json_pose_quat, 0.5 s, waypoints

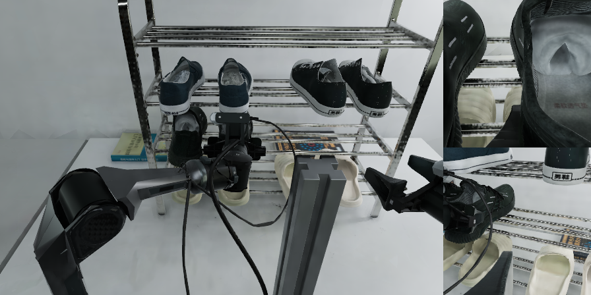R 175 -229 357, 93 36 -6, 36 -93 0, 93. L 400 41 264, 95 -2 -33, -3 -100 -1, 76. Camera -242 69 678, 83 0 -56, 1 -100 0
{"right": {"position": [0.175, -0.229, 0.357], "rotation": [0.125, -0.716, -0.136, -0.673], "gripper": 0.093}, "left": {"position": [0.400, 0.041, 0.264], "rotation": [0.004, 0.814, -0.015, 0.581], "gripper": 0.076}}

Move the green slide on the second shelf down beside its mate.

{"right": {"position": [0.175, -0.229, 0.356], "rotation": [0.128, -0.715, -0.139, -0.673], "gripper": 0.094}, "left": {"position": [0.398, 0.043, 0.264], "rotation": [0.001, 0.815, -0.016, 0.579], "gripper": 0.094}}
